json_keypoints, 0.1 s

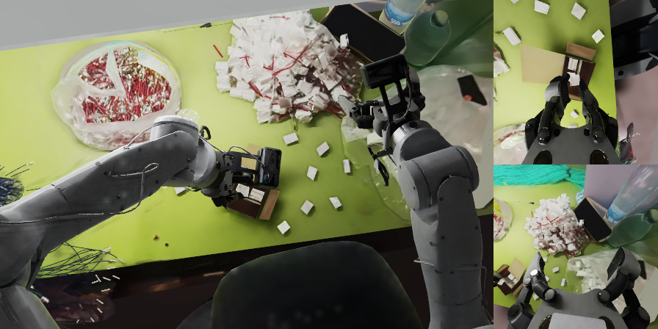R 455 -243 179, 79 12 -60, 15 -99 0, 121. L 331 20 62, -20 -38 -90, -96 27 10, 15. Camera 187 32 1277, 15 -3 -99, -19 -98 0
{"right": {"points": [359.4, -257.7, 250.8, 444.3, -173.9, 179.3, 464.9, -313.0, 179.0]}, "left": {"points": [355.7, 66.5, 169.8, 314.8, 25.0, 63.5, 347.9, 15.5, 60.1]}}

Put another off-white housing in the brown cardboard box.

{"left": {"points": [360.3, 34.8, 166.9, 317.5, 1.4, 59.4, 334.9, -8.3, 57.4]}}
